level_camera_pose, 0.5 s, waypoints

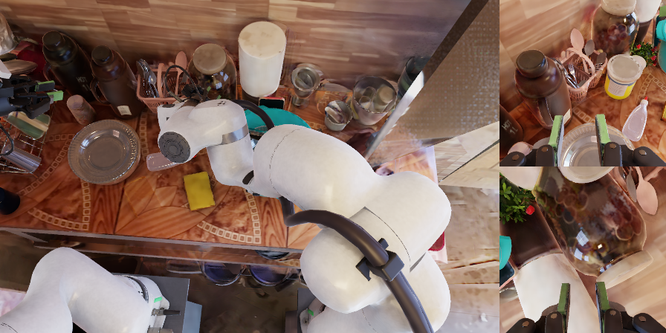R -97 881 566, 13 64 76, -75 -43 50, 29. L -479 790 520, 61 56 56, 68 0 -73, 35. Camera 1150, 1 93 37, 100 -1 0
R476720392513564576425457550029 L380697380561556556568500427035

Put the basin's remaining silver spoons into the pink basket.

R513724381508587550465456583030
